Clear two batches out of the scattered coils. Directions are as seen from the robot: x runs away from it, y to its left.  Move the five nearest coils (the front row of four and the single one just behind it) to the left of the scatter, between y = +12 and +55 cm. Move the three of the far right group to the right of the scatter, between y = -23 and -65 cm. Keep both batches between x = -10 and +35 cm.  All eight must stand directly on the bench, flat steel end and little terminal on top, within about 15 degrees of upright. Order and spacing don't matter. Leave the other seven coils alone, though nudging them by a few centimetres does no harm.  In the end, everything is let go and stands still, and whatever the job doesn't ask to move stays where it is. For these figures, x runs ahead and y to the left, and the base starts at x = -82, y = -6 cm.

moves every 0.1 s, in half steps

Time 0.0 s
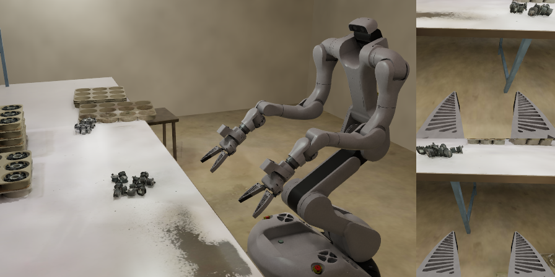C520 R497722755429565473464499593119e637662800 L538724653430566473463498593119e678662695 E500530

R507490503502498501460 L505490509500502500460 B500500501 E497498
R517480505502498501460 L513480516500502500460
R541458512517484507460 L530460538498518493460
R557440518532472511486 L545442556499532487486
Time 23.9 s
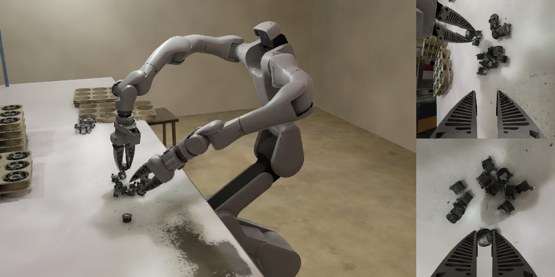C520 R413690678489599513423500436031e464584735 L434684624430564532565576492044e565583589 E500530

R495494496 L499498504
R494496498
R496498499
R496498499
hold
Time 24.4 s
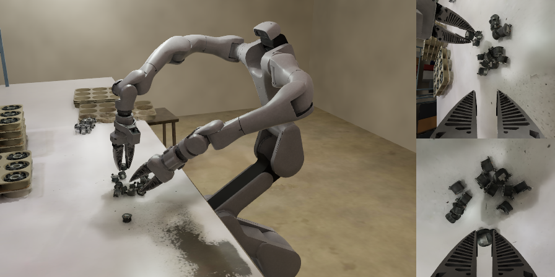C520 R412689677489599513423499436031e463583736 L434684625430564532565576493044e565583589 E500530

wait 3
R499498508 L499502513497502501500
R498498516 L498504523496504500500
R497496531491506501490 L497504540480520501500
R495496541482512502490 L499506551465534501500
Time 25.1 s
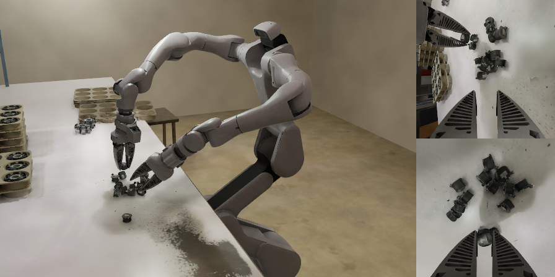C520 R412689680488599509423496437031e461579743 L434685630432566531564574480044e563582589 E500530

R493490551469518503490 L497500557455548504500
R491488550460522504490 L498498555449558504500
R492486553454526502490 L497496551449562504500
R493488551453528499490 L494494549451564505500
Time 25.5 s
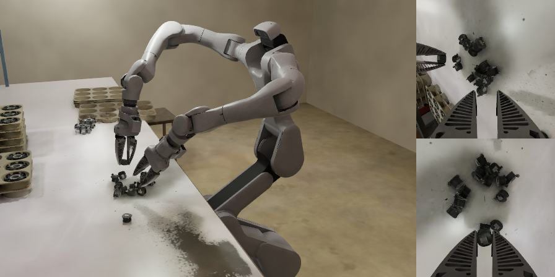C520 R411688688485597482415478452031e458573772 L434685639443576531545561434044e553579591 E500530

R495490552452528496490 L494496547452566503500
R496490548449526493490 L496496548454568503500
R497492551444526489490 L496494548458572503500
R497492552440526488490 L497496551461572502500
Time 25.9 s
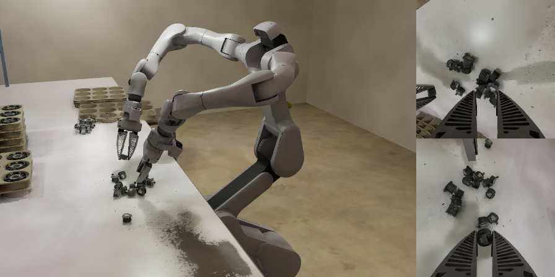C520 R410686697484586451408469477031e466581803 L433685648456585530504535407044e539573596 E500530

R497498557441524486490 L498498549461574500500e422478547
R496502559441522481490 L500498549463574501500e424480552
R493510562440520479490 L508510550468574498500
R497518563441520475490 L505506549471576497500
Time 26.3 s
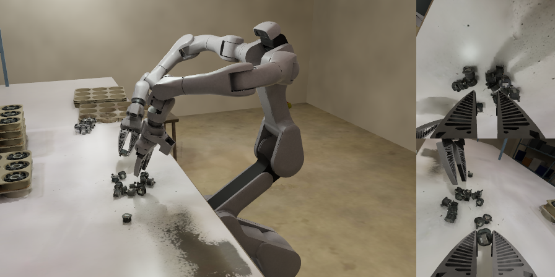C520 R408684706484560422403478503031e481595819 L432684657471591528455512412044e524568607 E500530

R502530556446514474490 L502502544473574498500
R504538551449510476490 L502500544477572498500
R511556539460504480490 L499502547479576498500
R519570529470500484490 L493500551483578500500
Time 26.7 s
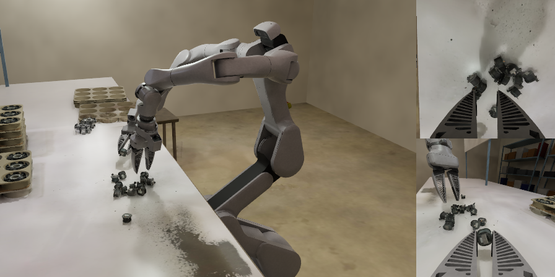C520 R405688715484532407401495515031e482611816 L433686665487596524416502446044e513562621 E500530

R521572512483498489490 L493504555487570499500
R524576505496498494490 L493512555490560498500
R517550500 L496520539494536500500
R511530498 L498524523498518499500
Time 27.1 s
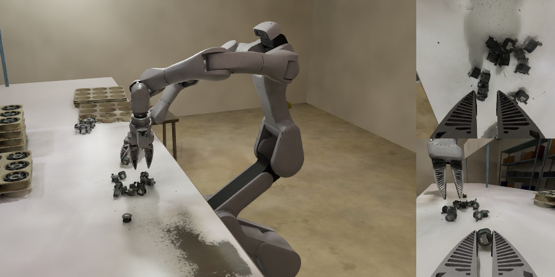C520 R408699716486528405401499515031e482623810 L431688675495597522403500477044e506562632 E500530

R505512498499500497528 L503520503498506499500
R505504498499500497528 L503510499
R504502500500500500520 L501506496e497496507
L502504494
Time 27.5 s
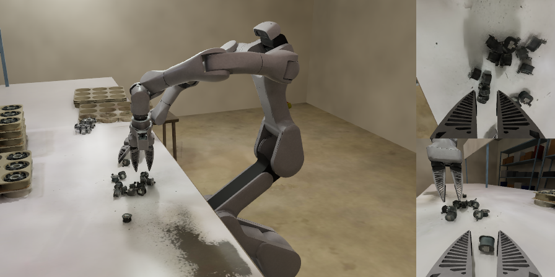C520 R408699716485528405401499515056e482624809 L432690675495597522402500478044e506563633 E500530

R504502501
R504502501
R504502501
hold
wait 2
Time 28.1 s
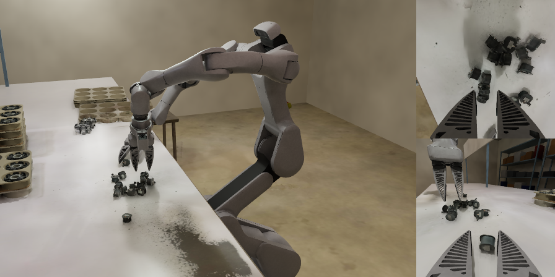C520 R408699716485528405401499515057e483624809 L432690675495597522402500478044e505562634 E500530

hold
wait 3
L500512504
L502524507
L505540510
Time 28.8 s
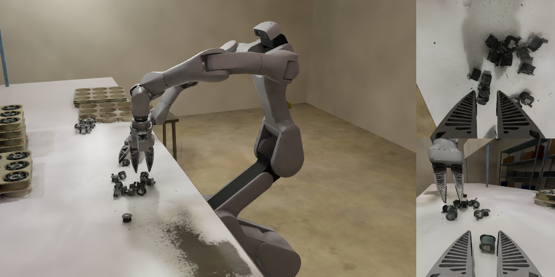C520 R408699716486528405401499515057e483624809 L432692676495598522402500478044e505564634 E500530

L506546511
L505542510
L501536509e488518521
L498530506e489512522
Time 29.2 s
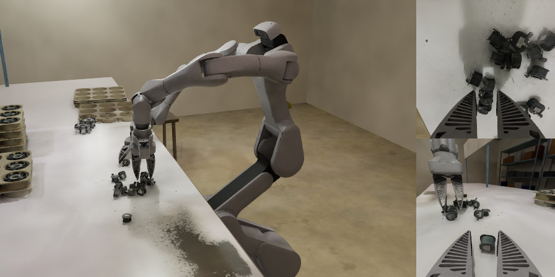C520 R408699716486528405401499515057e483624809 L433700677495598521402500478044e503568636 E500530

L498520510
L496514509
L502514507
L500508504501500498474
